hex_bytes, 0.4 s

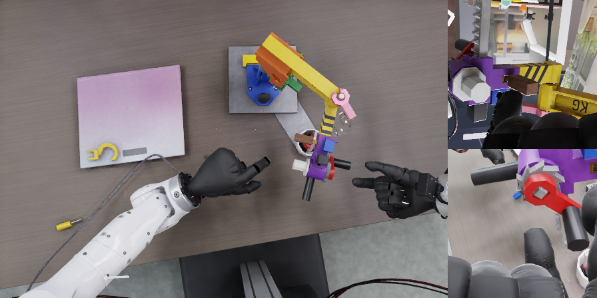R 271 929 20, -71 24 67, 32 -73 60, 33, tips 7 -119 197, 11 -167 193, -3 -123 118, 10 -123 107, 23 -120 99. L 72 982 34, 92 39 -6, 29 -57 77, 43, tips -31 113 199, -26 167 198, -27 122 116, -12 121 111, 6 120 104. Camera 1167, 0 100 8, 100 0 0

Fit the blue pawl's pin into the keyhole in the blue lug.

8A89277B361295C8A78E87DB8278117E77D6813800800800800800800800800800A086937019C98AA67C7F2800800800800800800800800800800800800800800800
